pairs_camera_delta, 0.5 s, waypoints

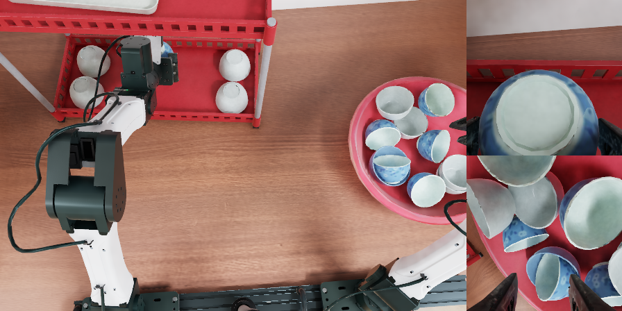R 479 -50 811, -46 1 89, 59 75 30, 35. L -186 -240 937, 3 -59 81, 100 4 -1, 74. Camera 899, 0 -33 -95

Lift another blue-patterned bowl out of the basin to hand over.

R: position x=-3 y=+6 z=+54 rotation rx=+2.4 ry=-3.5 rz=+5.4 grip=+1 | L: position x=+0 y=+3 z=+31 rotation rx=+0.5 ry=-0.8 rz=+0.8 grip=-41
